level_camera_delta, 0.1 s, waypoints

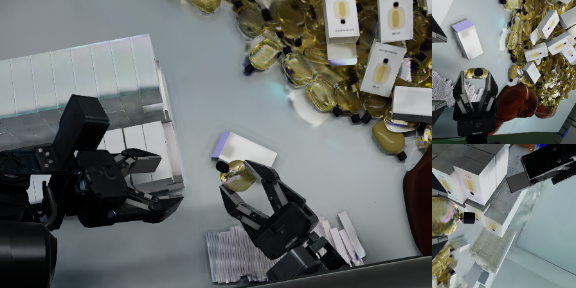R 36 744 136, -64 11 76, 67 -40 63, 45. L -70 682 119, 78 60 16, 45 -38 -81, 66. Camera 902, 0 97 25, 100 0 0

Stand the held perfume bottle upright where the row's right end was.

R486495490505499502495 L541524503496495491484
